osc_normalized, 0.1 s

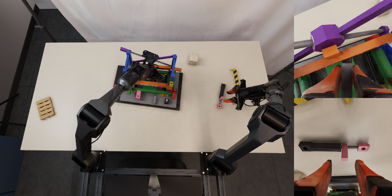R 331 -410 71, 14 48 -87, -96 29 0, 41. L 445 0 148, 46 -27 -84, -47 -88 3, 16. Camera 2 -3 980, 33 3 -94, 2 -100 -3

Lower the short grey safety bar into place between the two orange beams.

[0.000, 0.000, 0.000, 0.000, 0.000, 0.000, 0.18, 0.001, 0.004, -0.009, 0.004, 0.004, 0.039, 1.00]
